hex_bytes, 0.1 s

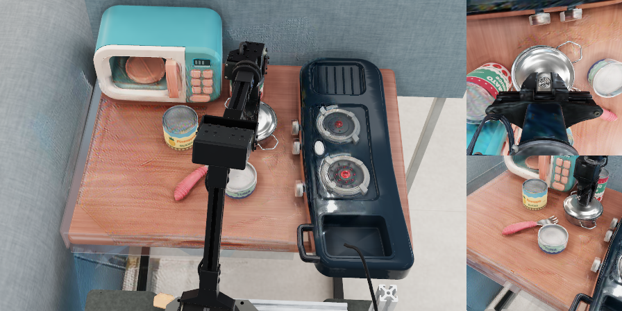R 35 1041 788, 1 100 -2, -11 -2 -99, 17. Camera 1102, 0 83 56, 100 0 0

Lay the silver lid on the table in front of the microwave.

8008127B6800800800FFF
